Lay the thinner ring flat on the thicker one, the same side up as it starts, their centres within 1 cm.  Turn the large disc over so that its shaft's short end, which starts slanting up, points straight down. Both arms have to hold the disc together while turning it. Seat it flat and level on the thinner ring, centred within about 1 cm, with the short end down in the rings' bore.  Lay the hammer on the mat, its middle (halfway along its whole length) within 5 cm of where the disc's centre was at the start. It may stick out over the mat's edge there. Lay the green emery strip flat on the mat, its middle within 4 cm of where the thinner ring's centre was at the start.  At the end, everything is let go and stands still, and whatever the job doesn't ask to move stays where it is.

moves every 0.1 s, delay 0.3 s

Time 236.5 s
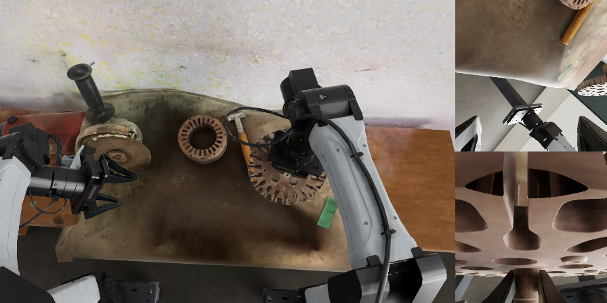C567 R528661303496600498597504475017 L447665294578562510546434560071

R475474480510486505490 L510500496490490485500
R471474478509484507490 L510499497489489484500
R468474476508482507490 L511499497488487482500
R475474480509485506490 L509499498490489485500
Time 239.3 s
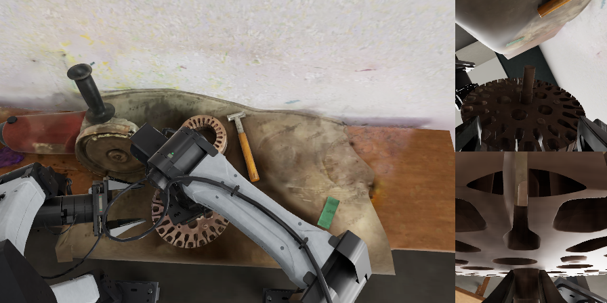C567 R484662284498600493587506549017 L455667289593531520497453588071

R491470496505497511490 L501498501499498497500
R491470496505497511490 L501498501499498497500
R491470496505497511490 L501498501499498497500
R491470496505497511490 L501498501499498497500
R491470496505497511490 L500498501499498497500
R492472495504497510490 L500498501499498497500
R496477495503498509490 L500499501499498498500
R499482495502499507490
R502485496502500505490
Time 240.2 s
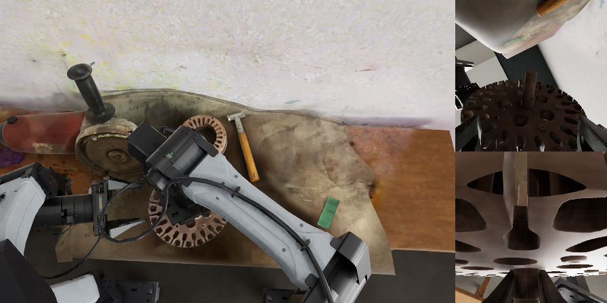C567 R482659284495600494586507550017 L455666289593530521496453588071

R502485496503500505490
R501485497503500505490
R501485497503500506490
R501485497503500506490
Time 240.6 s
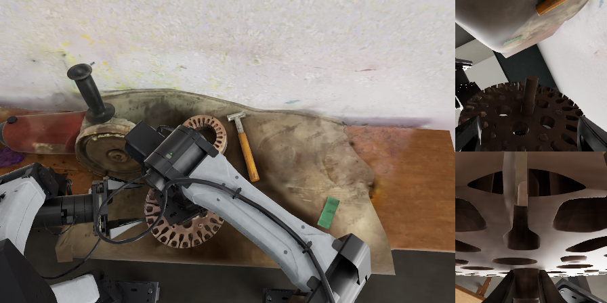C567 R482658283494600494586509551017 L455666289593530521495454588071

R501485497503500505490
R501485497503500505490
R501485497503500506490
R501485497503500506490
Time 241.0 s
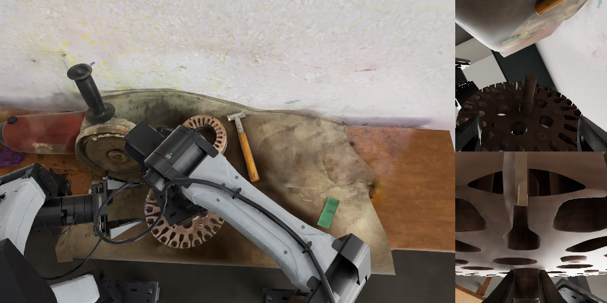C567 R482658283494600494586509551017 L455666289593529522494454589071

R501485497503500506490
R501485497503500505490
R501485497503500505490
R501486498502500505490
R501488498502500505490
R500489498502500504490
R501489498502500504490
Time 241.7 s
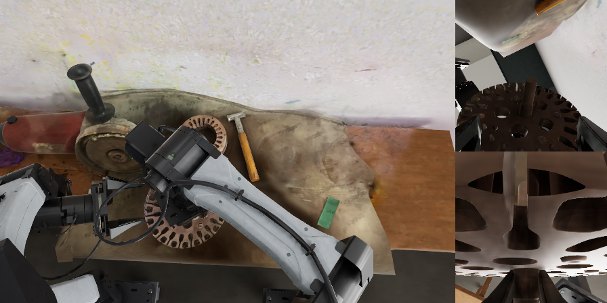C567 R482657283493600494585509551017 L455666289593529522493454589071

R500489498502500504490
R501489498502500504490 L512500505499506501500
R500489498502500504490 L524501509498513502500
R500489498502500504490 L536498510496517502500
R501489498502500504490 L537494512496516502500
R500489498502500504490 L527492509495510501500
R500489498502500504490 L524494504494508500500
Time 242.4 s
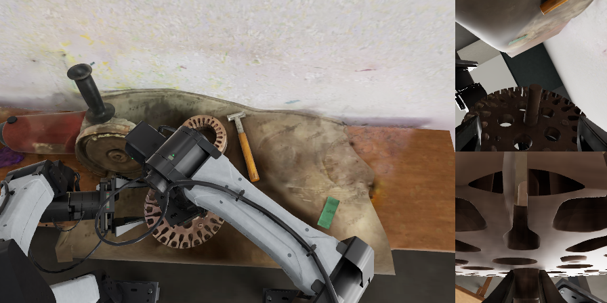C567 R482657283493600494585509551017 L461668290594532511506452588071

R500489498502500504490 L522496502496508500500
R500489498502500504490 L523496501498509500500
R500489498502500504490 L520495501499508500500
R500490498502500504490 L514495502499506500500
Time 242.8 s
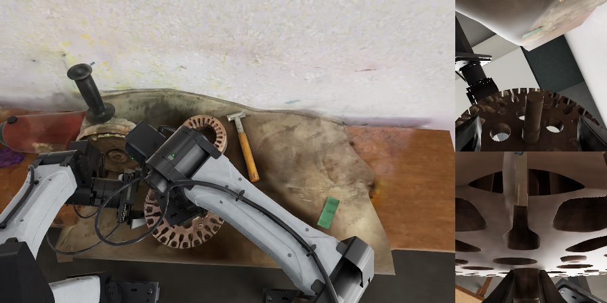C567 R482657283493600494585509551017 L470668290594533498517456588071

R500493499501500503490 L511495503500505499500
R499497499 L511496503501505499500
L512495503502505499500
L512495503502505500500
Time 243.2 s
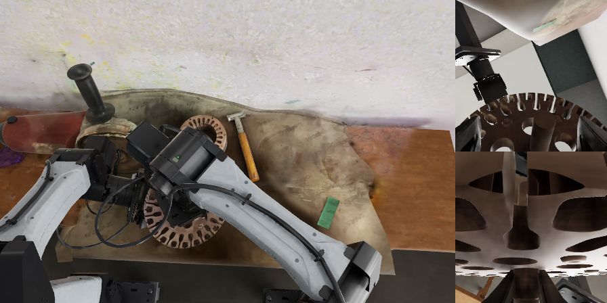C567 R482654282490599497585511552017 L474668289594533490524458588071

L512495503502505500500
L512495502501505500500
L509495503501504499500
L506495504501503499500
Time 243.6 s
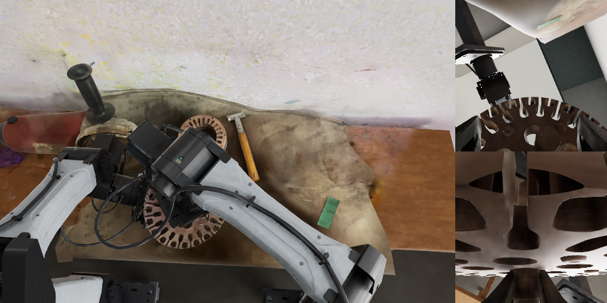C567 R482654282489599497585511552017 L477669288593533486528458586071

L505495505502502499500
L504494505503502499460
L504494504503502499460
L504494505503502500460
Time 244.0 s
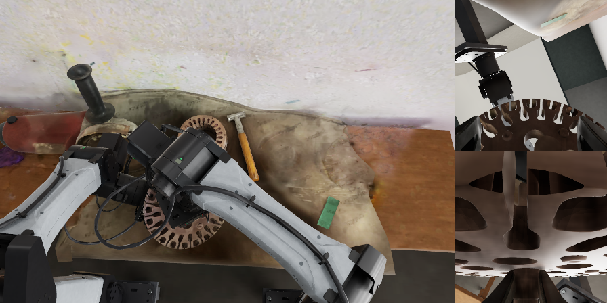C567 R482654282489599496585511552017 L478669288593533485529459587071

R500501502 L504495504503502500469
R501501504 L504496502502502500480
R501501505 L503497501502502501487
R501501505 L503497501501502501487
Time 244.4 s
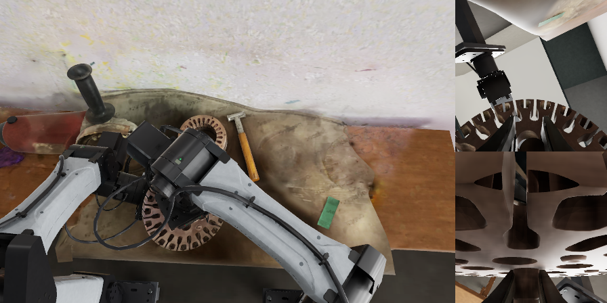C567 R482654281488599495585513552017 L478668289594532486528457586014

R501501505 L504497501501502501487
R501501505 L504497501
R501501505 L503497501
R501501505 L503497501
R501501505 L503498501502502501490
R501501504 L504498501
R501501504 L503498501
R500501503 L503498500
R500501502 L503498500501503501490
R500501502 L503498500
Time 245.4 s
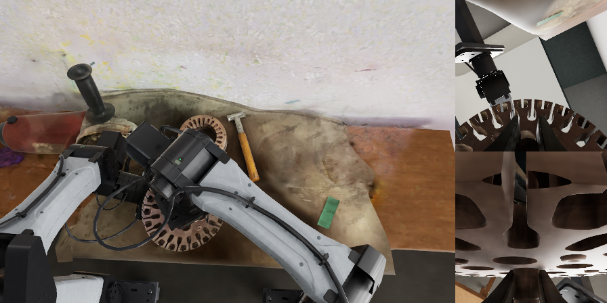C567 R482654281489599495584512552017 L478668289594532486528457586014

R500502502 L503498500501503501490
R500502502 L503498500501502501490
R500502502 L503498500501502501490
R500502502 L503498500501502501490
R500502502 L503498500501502501490
R500502502 L503498500501502501490
R500502502 L503498500501502501490
R500502502 L503498500501502501490
R500502502 L503498500
R500502502 L503499500
R500502501 L502499499
R500502501 L502499499
R500502501 L502499499
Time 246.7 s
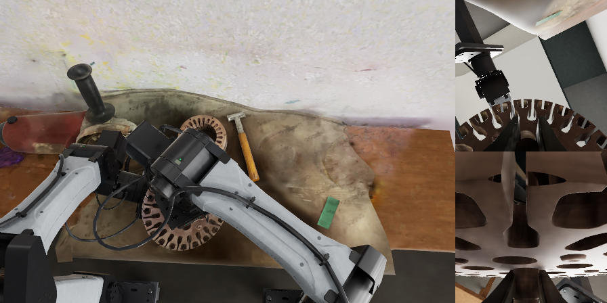C567 R482654282489599496585512552017 L478668290594532486528456586014

R493500507506497503490 L494494506506498504490
R487498513512493507490 L485489512511494507490
R481495517516490511490 L477483518516490510490
R479492518519489513490 L474478518518489511490
R480491517519490515490 L475476515518491511490
R480491517519491515490 L476474514518492511490
R479490517519492516490 L476471514518492511490
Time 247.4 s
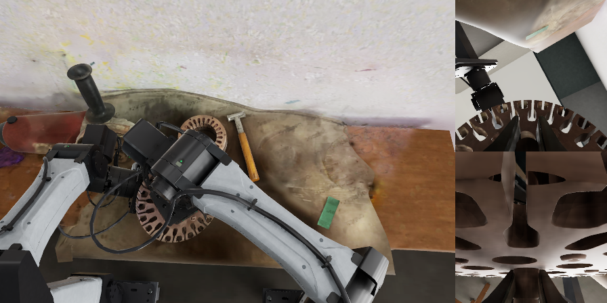C567 R477652287481598507578511561017 L472665296591541500524447582014

R478488516519492517490 L477468513519493511490
R478486516518493518490 L477465512519494512490
R478485516518493519490 L478462511519495512490
R477484515517494519490 L479460510519496512490
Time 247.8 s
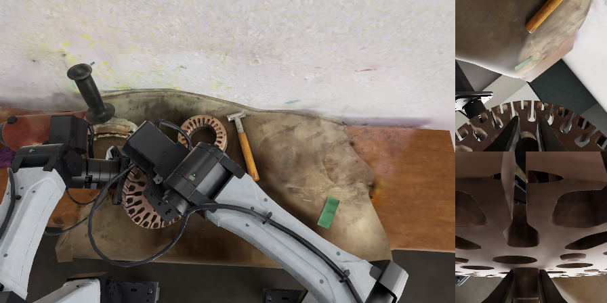C567 R470650293462589524569510572017 L461659304581555521525435572014

R478485514516494520490 L480458509519496513490
R478484514515494520490 L482457509519497514490
R480484514515495520490 L483455508519498514490
R480481513515495521490 L484454508518498515490
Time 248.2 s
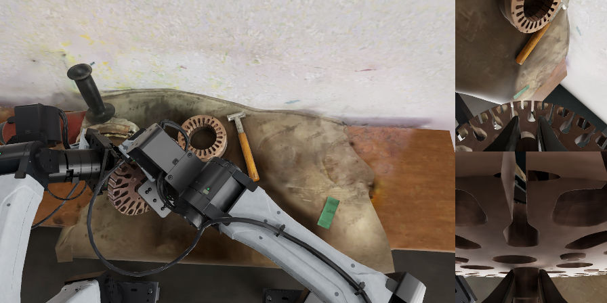C567 R463646298447577534563509578017 L452652309569563535532429563014

R481479513515496521490 L484453507518499516490
R482476512515497522490 L485452506518499516490
R483475512515497522490 L485452506518500517490
R484474511514498523490 L486452506517500517490
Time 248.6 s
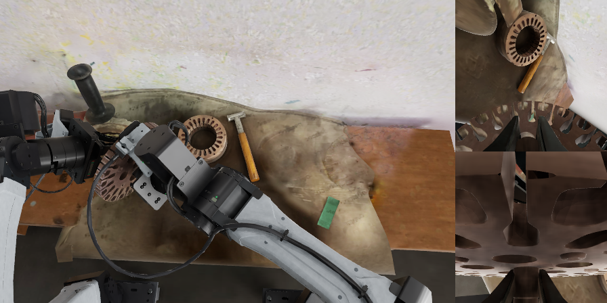C567 R455641304429556543557509582017 L443643315551570550547429553014

R485472512514499523490 L487451505517500518490
R487472513514500523490 L487453506516501519490
R487473514513501523490 L486454507515501520490
R486475515512502524490 L484456507515500521490
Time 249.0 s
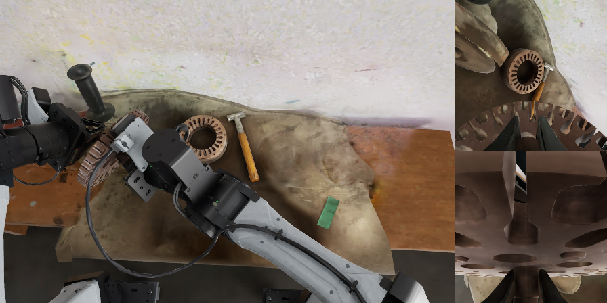C567 R449635307419535547553509584017 L437633319537572560559433545014

R487477516511503524490 L484458508514500522490
R488477515511503524490 L485459508513501523490
R490476516511505524490 L485457508514501523490
R492475516511506524490 L486455507514502523490
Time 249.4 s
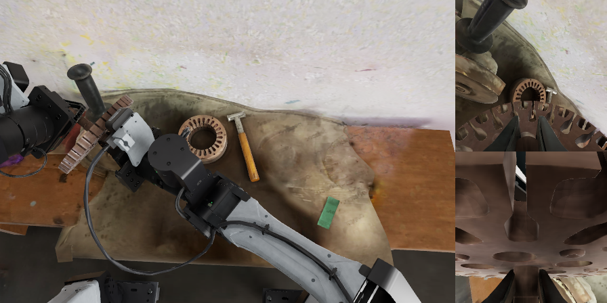C567 R443628312414508550550508586017 L431621322520568570572441537014

R493475515511507524490 L486454505515502524490
R493473516511508524490 L485452505516502524490
R493470517511509525490 L483448504518501525490
R489473519511509523490 L482444504519501527490
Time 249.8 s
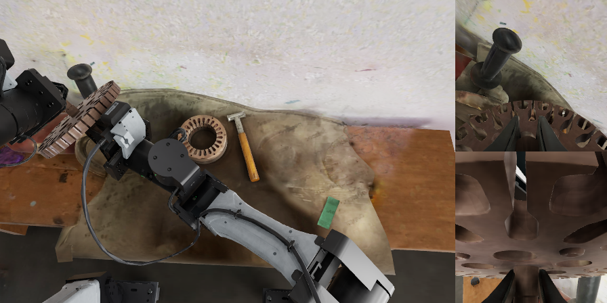C567 R436622317416479550549509587017 L427612326507563577585456528014

R488478519511509522490 L482442502520501528490
R484491520510508518490 L483447501519502527490
R482502519509508513490 L484452500518502525490
R482511517507507508490 L486457497516502522490
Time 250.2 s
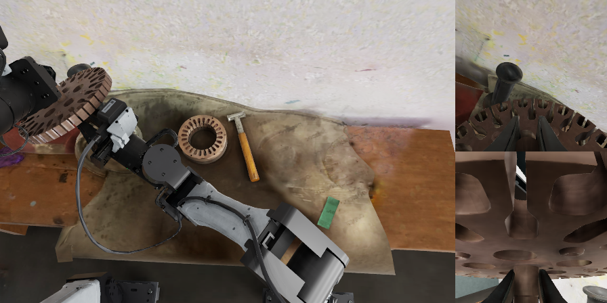C567 R431617322424458549551508586017 L424604330499555584593470521014

R483519515505506503490 L487464495514502519490
R482525512504505500490 L489467492513502516490
R483527510504505498490 L491467490513502515490
R484527508504505497490 L493465487513502514490
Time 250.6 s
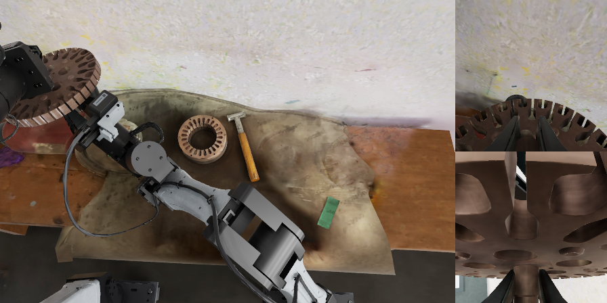C567 R425613328434441547553507584017 L421599335494545589598485514014

R486526506504506496490 L495463485513502513490
R487525505504505496490 L496460484514502512490
R488526505504505496490 L497459483514503512490
R487527504504505496490 L498458483514503512490
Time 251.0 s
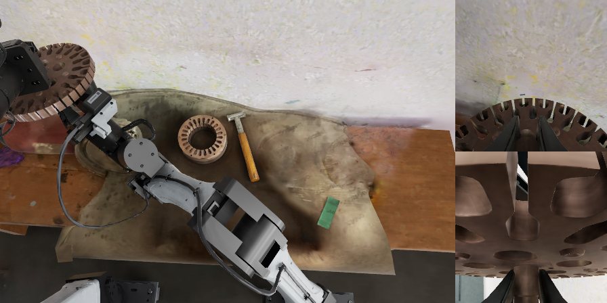C567 R422614330436438545554506584017 L418600337492543590599490514014

R487528504503505495490 L499457482515503511490
R488528503502504494490 L500457481514502510490
R490527501501504494490 L501458480514502509490
R491526501501503494490 L501457480514502509490
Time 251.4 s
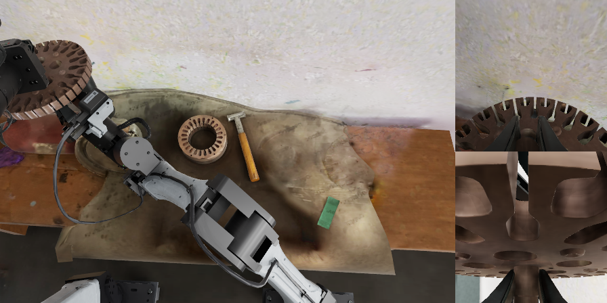C567 R420614332438435545555505583017 L417600338492541591599494512014

R491527501501503494490 L502457480514502508490
R491527500501503494490 L502457479514502508490
R492527500501503494490 L502457479514502508490
R492527500501503493490 L502457479513502508490
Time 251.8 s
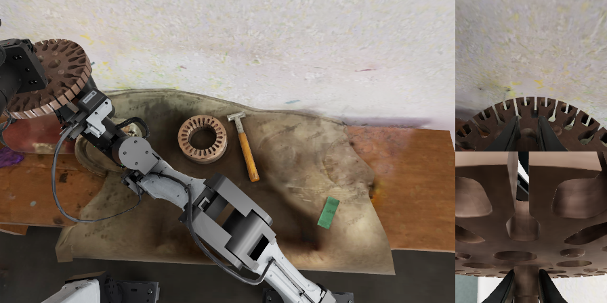C567 R420614332439435545556504583017 L417600338492541591599494512014

R492527500501503493490 L502457479513502508490
R492526500501503494490 L502457479514502508490
R492527500501503494490 L502457479514501508490
R492526500501503494490 L502457479514501508490
R492526500501503494490 L502457479513501508490
R492526500501503494490 L502457479513501508490
R492526500501503494490 L502456479514501508490
R492526500501503493490 L502456479514501508490
R492525500500503493490 L502456479514501508490
R492524500500502494490 L501455479514501508490
R492523500500501494490 L501455478514501508490
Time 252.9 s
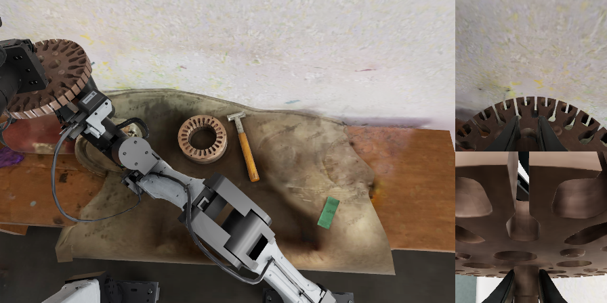C567 R420615332440434545557504582017 L417600338492542591599495511014

R492523500499501494490 L501454479514501508490
R492523500499501494490 L501454479514500508490
R492523500499501494490 L501454479514500508490
R492523500499501494490 L501454479514500508490
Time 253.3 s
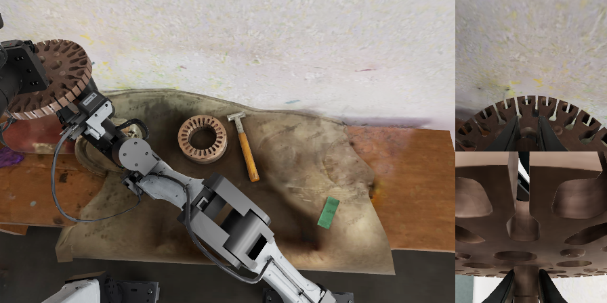C567 R420615332440434545558504582017 L417601338492542591599495511014

R492523500499501494490 L501454479515500508490
R492523500499501494490 L501454479515500508490
R492523500499500494490 L501456479514501507490
R492523500499500494490 L501456480514500507490
R492522500499500494490 L500456480514500507490
R492522501499499494490 L500456480514500507490
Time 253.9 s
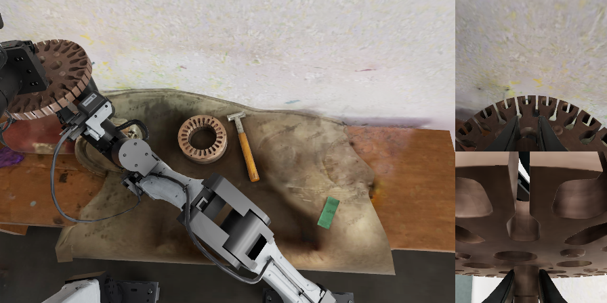C567 R420615332441434546559503581017 L417600338493542591599495510014

R492522500499499494490 L500456480514500507490
R492522500498499494490 L500456480514500507490
R492522501498499494490 L500456480514500507490
R492522501498499494490 L500456480514500507490
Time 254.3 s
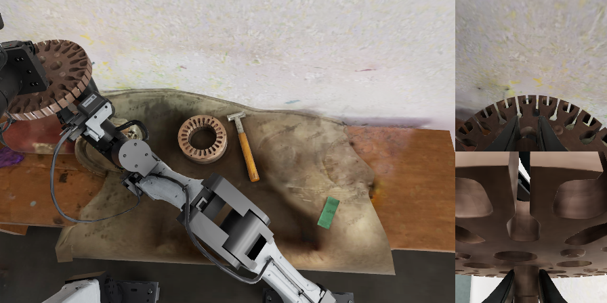C567 R420615332441433546559503580017 L417600338493542591599495510014

R492522500498499494490 L500455480514500507490
R492522500498499494490 L500455480514500507490
R492522501498499494490 L500457481514500507490
R492522501498499494490 L500457481514500507490
R492522501498498494490 L500457481514500506490
R492522501498498494490 L500458481513500506490
R492523501498498494490 L499458482513500506490
R492522501498498494490 L499457482514500506490
R492522501498498494490 L500457482514500507490
R492523501498498494490 L501458482513500506490
R492523501498498494490 L500458482513500506490
R492523502498498494490 L499457482514500506490
R492523501498498494490 L499457482514500507490
R492523501498498494490 L500458482513500506490
R492523501498498494490 L500458482513500506490
R492523502498498494490 L500458482514500506490
R492523502498498494490 L500458482514500506490
R492522501498498494490 L500458482513500506490
R492522501498498494490 L499458482513499506490
R492522501498498494490 L499458482514499506490
R492522501498498494490 L499458482514499506490
R492522501498498494490 L500458482513500506490
R492522501498498494490 L500458482513500506490
R492521501498498494490 L500458482514500506490
R493521501498498494490 L499457482514500506490
R493520501498498495490 L500457482514500507490
R493518501498498495490 L500455482514500507490
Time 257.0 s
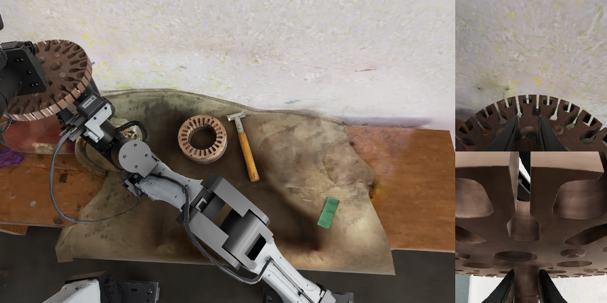C567 R420615332441433546560502580017 L417601338493542590599495510015

R494518502498499495490 L501455482514500507490
R494517501498498495490 L501454482514500507490
R494517501498499495539 L501454482515500507490
R494517502498499496539 L501454482515501507490
R496516503497499497527 L501453483515500506490
R501511507494500501500 L501450483517500504490
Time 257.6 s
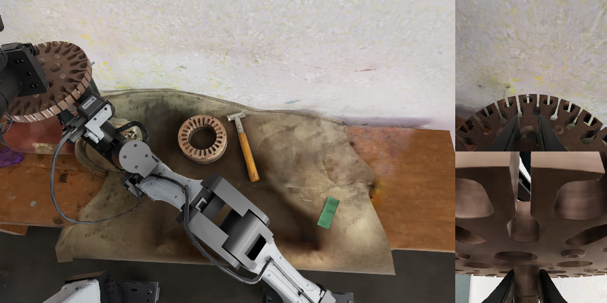C567 R420616331439434544559500581028 L417602337492543590599496510015

R502508508493500502500 L501448483518499503490
R503508509492500502500 L501448483518499503490
R508522505489500498500 L501448483518499503490
R514535502487500494500 L501448483518499503490
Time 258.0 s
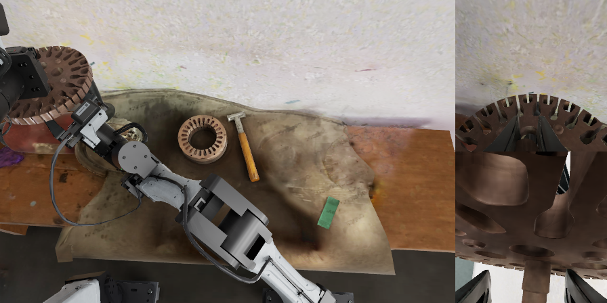C567 R418618330436436542559494581055 L417603337492545589600499509015

R520541499485500492500 L501447483518499502490
R531525500487501493500 L501444484519499502490
R541511503488502493500 L501442484520499502490
R539501505490502495500 L501441484520499502490
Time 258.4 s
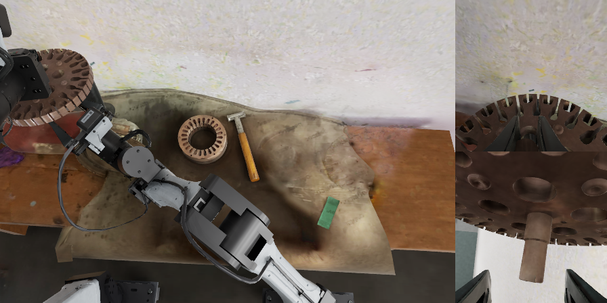C567 R419635328427450547557493582055 L417604337493547588600500509015

R544500514490503494500 L501442484520499502490
R547505518489503492500 L501441484520499502490
R547506518489503491500 L501441484520499502490
R549503515490502492500 L501441484520499502490
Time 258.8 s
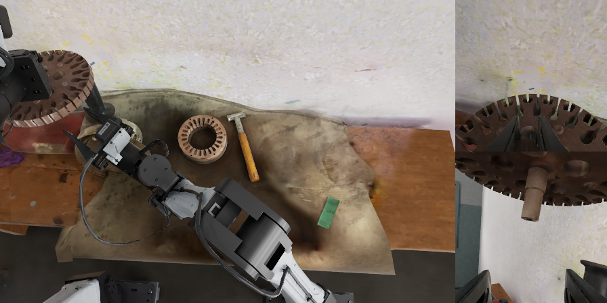C567 R429639327421463549556490583055 L417605337493547588600500509015

R549502511490501493500 L501441484520499502490
R551504509490501493500 L501441485521499503490
R551507508489502493500 L513447487520502502490
R550509507489502493500 L525457489518505502490
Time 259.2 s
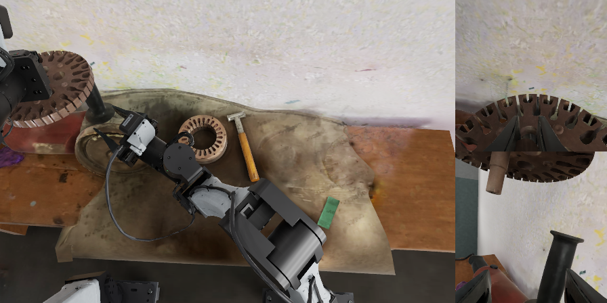C567 R442643329417479551554488583055 L417604337493546588600500509015

R549510505489502493500 L535471492514507501490
R549513504489502493500 L540485497511509500490
R548515504490502493500 L539496502508509500490
R547517504490503492500 L536500504507507500490
